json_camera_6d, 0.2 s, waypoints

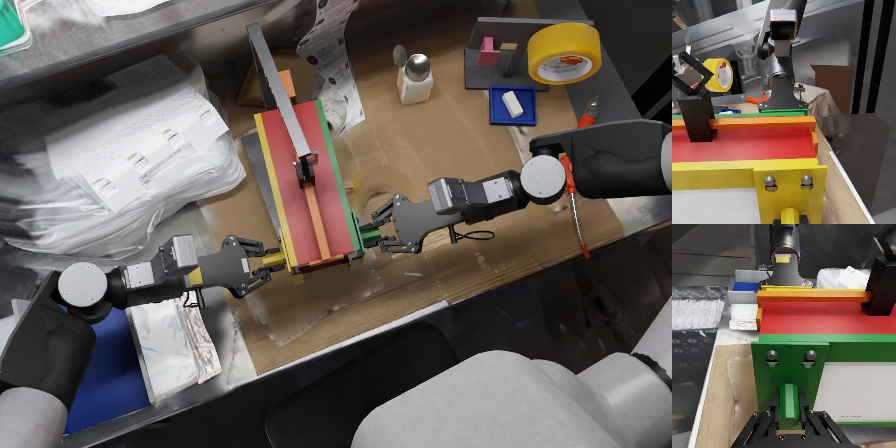R 51 17 976, -91 30 28, -25 -94 22, 17. L -91 53 966, 90 -14 40, 24 95 -21, 17. Camera 1077, 0 -27 -96
{"right": {"position": [0.051, 0.017, 0.976], "rotation": [-0.328, -0.133, -0.935, -0.248, -0.943, 0.221], "gripper": 0.017}, "left": {"position": [-0.091, 0.053, 0.966], "rotation": [0.352, -0.289, -0.890, 0.244, 0.947, -0.211], "gripper": 0.017}}

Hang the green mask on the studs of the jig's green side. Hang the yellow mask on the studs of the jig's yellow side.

{"right": {"position": [0.051, 0.017, 0.976], "rotation": [-0.328, -0.134, -0.935, -0.247, -0.943, 0.222], "gripper": 0.000}, "left": {"position": [-0.091, 0.053, 0.967], "rotation": [0.351, -0.289, -0.891, 0.243, 0.947, -0.211], "gripper": 0.000}}
